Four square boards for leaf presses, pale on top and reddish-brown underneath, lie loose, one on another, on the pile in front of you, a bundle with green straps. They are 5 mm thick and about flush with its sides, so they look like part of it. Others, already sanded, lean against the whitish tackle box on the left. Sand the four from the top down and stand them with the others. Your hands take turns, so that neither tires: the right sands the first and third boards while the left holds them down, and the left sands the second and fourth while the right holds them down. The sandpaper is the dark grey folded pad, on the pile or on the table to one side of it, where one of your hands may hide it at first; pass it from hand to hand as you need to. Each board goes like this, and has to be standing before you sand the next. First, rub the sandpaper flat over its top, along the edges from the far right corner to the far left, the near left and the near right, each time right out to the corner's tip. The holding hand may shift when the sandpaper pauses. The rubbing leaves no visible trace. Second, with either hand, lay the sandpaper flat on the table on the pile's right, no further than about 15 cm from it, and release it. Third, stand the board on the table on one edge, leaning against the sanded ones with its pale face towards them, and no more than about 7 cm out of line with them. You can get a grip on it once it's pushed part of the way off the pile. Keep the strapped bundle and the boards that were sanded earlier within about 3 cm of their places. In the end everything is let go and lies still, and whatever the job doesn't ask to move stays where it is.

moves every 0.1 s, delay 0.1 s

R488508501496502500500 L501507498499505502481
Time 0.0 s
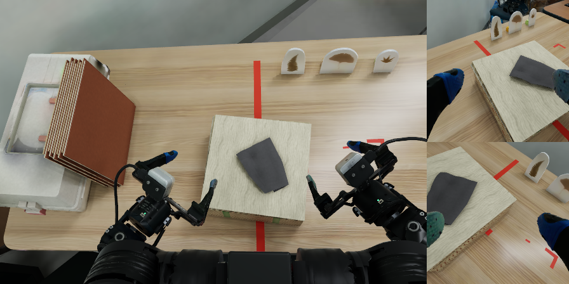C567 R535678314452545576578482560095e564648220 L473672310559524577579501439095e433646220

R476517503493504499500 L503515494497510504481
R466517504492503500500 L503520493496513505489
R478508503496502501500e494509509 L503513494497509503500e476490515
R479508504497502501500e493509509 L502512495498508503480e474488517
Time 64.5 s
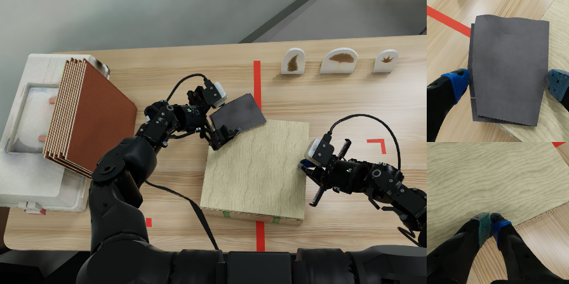C567 R525708321435564541553499585000e581644259 L487706352571564531544494410083e443643292

R503509493497499497500 L483504501499500504490
R503509493497499497500 L496503500
R503509493497499497500 L499493499500501498490
R503509493498500497500 L499484499501501495490
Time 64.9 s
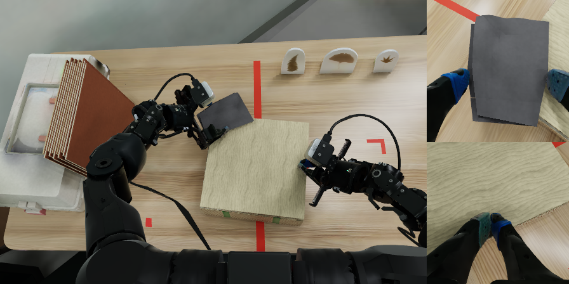C567 R525708321435564541553499585000e581644259 L482706352569566531545495411083e440640293

R503509493498500497500 L499487495501501496490
R503509493497499497500 L500493492
R503509493497499497500 L501507489499502502490
R503509493497499497500 L500518488499502504490e502513492
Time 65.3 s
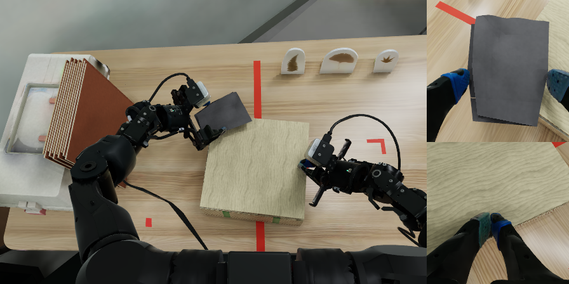C567 R525708321435564541553499585000e581644259 L481703350570564531544495410083e435640290

R503509493498500497500 L498514477499503503490e489513481
R503509493498500497500 L498504468500502499490
R503509493497499497500e502497503 L496503474
R503509493497499497500e502497503 L496503473499503501490
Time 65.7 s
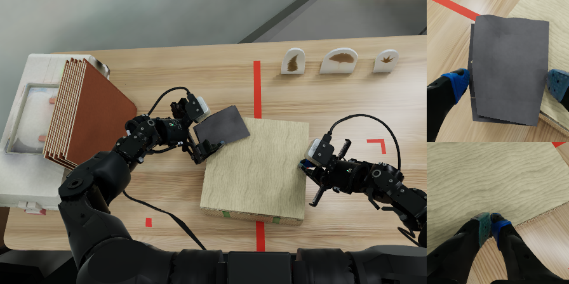C567 R525708321435564541553500585000e581644259 L479706342570565530542496409083e429642284

R503509493498499497500 L495503467499504501490
R503509493498500497500 L496503474498503501490e488504480
R503509493497500497500 L497504473499503501490e489504480
R503509492497499497500 L496504465499504501490
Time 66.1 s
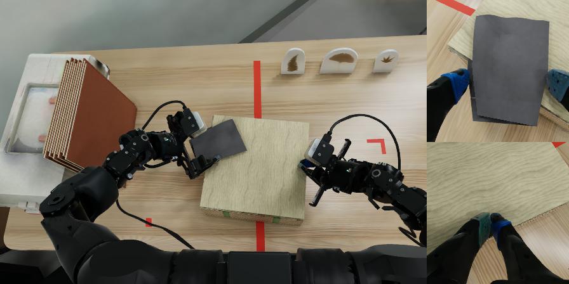C567 R525708321435564541553500585000e581643260 L478706334570565528539497408083e424641278

R503509493498499497500 L495504473498503501490
R503509493498499497500 L495504472498503501490
R503509493498499497500 L494504465499504501490
R503509493497499497500 L495504472498504501490
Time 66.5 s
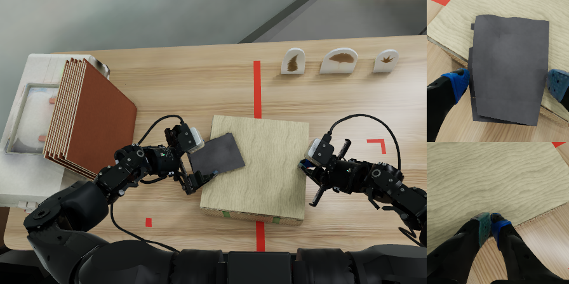C567 R525708321435564541553500585000e581643260 L476706321572565525536496407083e419639271

R503509493497499497500 L496504472498504501490
R503509493498500497500 L495504465499504501490
R503509493498500497500 L495504471498503501490e493497483
R503509493497499497500 L496504471498503501490e494497483
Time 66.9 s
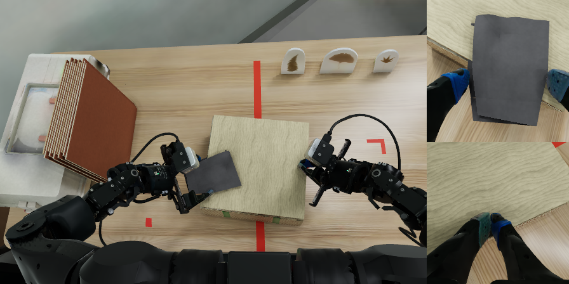C567 R525708321435564541553499585000e581643260 L474706312572565523533496406083e415636266

R503509492497499497500 L494504465499504501490
R503509493498499497500 L495504472498503501490
R503509493498500497500 L497503487504502501490
R503509493497499497500 L499501495510501499490
